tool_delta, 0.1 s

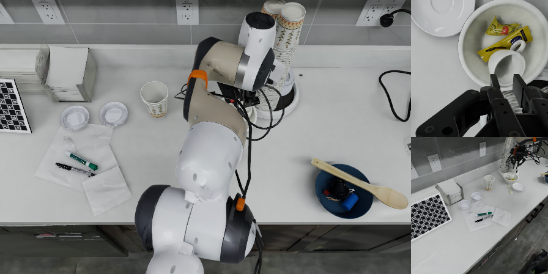R 133 934 604, 0 100 -1, -34 1 94, 22. Camera 1075, 1 89 46, 100 -1 0

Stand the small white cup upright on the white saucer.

R489490532501500499501
